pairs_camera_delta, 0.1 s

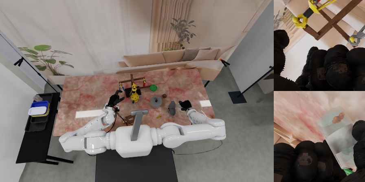R 453 142 1442, -16 27 95, 10 96 -25, 45, tips 1 -113 204, 4 -173 200, 8 -122 130, 21 -120 123, 32 -118 111. L -125 37 1278, 91 -39 16, -42 -78 47, 48, tips -18 113 192, -15 175 195, -1 122 125, 9 123 120, 18 125 101. Camera 1426, -2 -51 -86

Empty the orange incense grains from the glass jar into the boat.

R: position x=-8 y=+9 z=-6 rotation rx=-0.2 ry=+1.6 rz=-2.6 grip=-15 thumb thumb_x=-1 thumb_y=+0 thumb_z=+0 index index_x=+0 index_y=+0 index_z=+0 middle middle_x=+0 middle_y=+0 middle_z=+0 | L: position x=+0 y=+0 z=+0 grip=+2 thumb thumb_x=+1 thumb_y=+0 thumb_z=+0 index index_x=+0 index_y=-1 index_z=+0
